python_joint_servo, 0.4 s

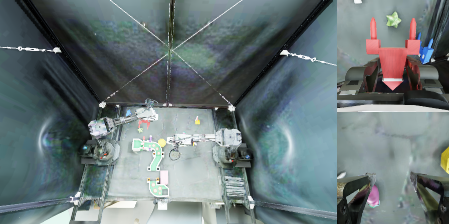R joints -8 15 12 -5 64 -85, 72 -83 66, 9 -5 -100, 17 99 -3, 49. L joints 28 12 0 19 87 -63, 232 170 163, 21 31 -93, 2 95 32, 41. Camera -234 9 1226, 45 -1 -90, 2 -100 2
right.servo_j([-0.134, 0.260, 0.216, -0.088, 1.124, -1.481])
right.gripper.move(0.049)
left.servo_j([0.487, 0.207, 0.001, 0.337, 1.525, -1.095])
left.gripper.move(0.041)

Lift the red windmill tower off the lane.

right.servo_j([-0.001, 0.389, -0.022, -0.095, 1.237, -1.259])
right.gripper.move(0.050)
left.servo_j([0.731, 0.210, 0.045, 0.165, 1.328, -0.869])
left.gripper.move(0.000)
